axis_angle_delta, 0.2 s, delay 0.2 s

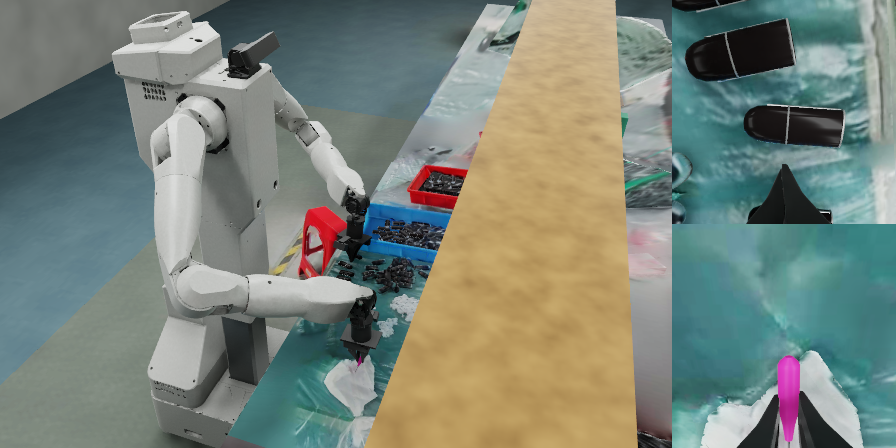R 543 -290 17, 1 0 -100, 100 -1 1, 11. L 373 144 13, -2 -16 -99, -98 21 -2, 0. Camera 884 -1455 1307, -28 78 -56, 94 34 0

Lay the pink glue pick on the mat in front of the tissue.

right position: 0.0 -0.1 1.0; rotation: -0.32 -0.41 0.85 0.1; gripper: 0.0
left position: -0.4 -0.5 1.4; rotation: 0.00 0.38 -0.93 1.7; gripper: 4.1
